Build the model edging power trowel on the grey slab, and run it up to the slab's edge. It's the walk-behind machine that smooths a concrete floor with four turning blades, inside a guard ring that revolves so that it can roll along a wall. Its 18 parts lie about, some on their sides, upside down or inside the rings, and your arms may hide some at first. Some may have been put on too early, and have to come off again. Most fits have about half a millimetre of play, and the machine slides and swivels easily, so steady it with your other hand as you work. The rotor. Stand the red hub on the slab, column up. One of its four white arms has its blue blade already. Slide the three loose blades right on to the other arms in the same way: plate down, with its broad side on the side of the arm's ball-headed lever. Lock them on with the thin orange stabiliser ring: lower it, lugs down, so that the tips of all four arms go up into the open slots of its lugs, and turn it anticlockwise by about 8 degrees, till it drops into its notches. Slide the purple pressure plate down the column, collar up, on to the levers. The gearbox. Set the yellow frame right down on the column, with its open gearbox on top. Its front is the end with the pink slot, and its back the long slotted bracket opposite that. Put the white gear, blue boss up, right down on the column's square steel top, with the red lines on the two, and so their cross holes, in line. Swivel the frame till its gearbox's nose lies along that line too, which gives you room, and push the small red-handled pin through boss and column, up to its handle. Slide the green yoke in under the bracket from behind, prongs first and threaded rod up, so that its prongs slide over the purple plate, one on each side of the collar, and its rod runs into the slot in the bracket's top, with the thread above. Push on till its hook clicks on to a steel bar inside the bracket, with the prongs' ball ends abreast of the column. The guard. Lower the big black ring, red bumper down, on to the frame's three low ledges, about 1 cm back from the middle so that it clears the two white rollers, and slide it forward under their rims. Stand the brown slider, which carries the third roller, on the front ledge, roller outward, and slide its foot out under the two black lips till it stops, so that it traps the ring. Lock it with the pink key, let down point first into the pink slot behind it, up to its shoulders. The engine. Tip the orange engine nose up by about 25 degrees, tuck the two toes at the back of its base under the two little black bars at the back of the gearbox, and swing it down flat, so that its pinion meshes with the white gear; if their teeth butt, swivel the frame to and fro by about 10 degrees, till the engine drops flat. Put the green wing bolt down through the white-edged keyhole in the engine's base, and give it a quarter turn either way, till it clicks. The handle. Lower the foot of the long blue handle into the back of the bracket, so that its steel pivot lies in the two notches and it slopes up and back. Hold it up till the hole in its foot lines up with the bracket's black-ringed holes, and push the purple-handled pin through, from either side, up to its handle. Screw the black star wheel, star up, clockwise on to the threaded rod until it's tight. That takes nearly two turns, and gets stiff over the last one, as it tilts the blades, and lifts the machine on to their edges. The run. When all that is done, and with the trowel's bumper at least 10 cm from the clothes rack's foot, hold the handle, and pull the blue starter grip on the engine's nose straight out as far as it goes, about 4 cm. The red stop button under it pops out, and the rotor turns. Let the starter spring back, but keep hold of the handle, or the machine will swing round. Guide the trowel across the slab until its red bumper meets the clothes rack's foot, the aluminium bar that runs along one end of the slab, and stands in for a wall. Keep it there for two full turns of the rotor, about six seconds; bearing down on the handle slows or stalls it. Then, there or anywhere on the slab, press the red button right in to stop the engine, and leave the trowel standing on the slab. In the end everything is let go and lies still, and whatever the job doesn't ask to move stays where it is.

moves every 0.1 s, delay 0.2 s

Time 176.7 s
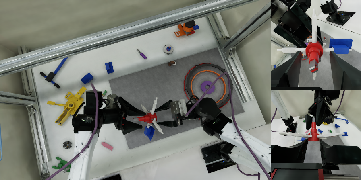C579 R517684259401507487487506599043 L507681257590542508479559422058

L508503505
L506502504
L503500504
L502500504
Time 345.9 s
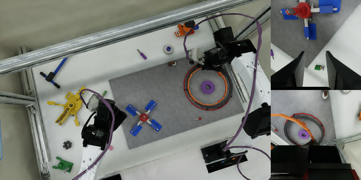C579 R582709317474596505512498599004 L483707261510592538436535432043

R470477482498502500496 L487487508519501503500
R475482486 L489487509517501503500
R473485483 L489483511518501503500
R473486483498503500496 L489484511519501503500
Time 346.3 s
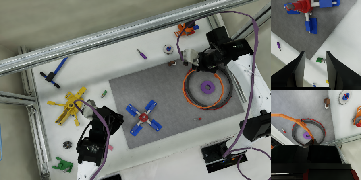C579 R574701313474596505511498599004 L480703259509586550436544437043

R468484483498502500496 L487485507520500504500
R474487487 L489486509517500503500
R471491486 L490482511518500503500
R470497484498503500496 L489482512518500503500
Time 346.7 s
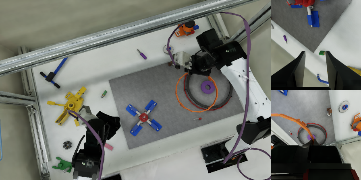C579 R564696308474596504510498599004 L477699257508578562436552443043

R464497482498503500496 L487483508519500504500
R470499487 L490484509516501503500
R468503488 L492483511515501503500
R468509489498503500496 L494485512514501503500
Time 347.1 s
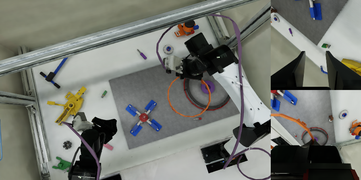C579 R554693303473596504508499600004 L473696255507569572436558450043

R463513487498503499496 L493488510513501503500
R468513491 L495488510511501502500
R466520492 L497488513510501502500
R466526495498503499496 L500491514507502502500
